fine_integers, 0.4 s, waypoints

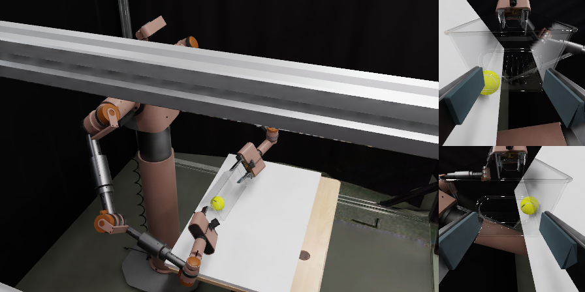R 410 -333 147, -17 97 -17, 53 -5 -85, 63. L 431 -48 148, -33 -93 -16, -55 5 83, 61. Camera 865 -1476 1328, -28 78 -56, 94 34 0
40999,-33299,14669,-16370,-6078,-2618,6297,43135,-4794,14779,15603,-7598,1684,6144

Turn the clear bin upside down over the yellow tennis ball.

39365,-31621,15362,-16034,-3072,-1456,6180,41906,-3617,15258,15634,-4645,100,6070
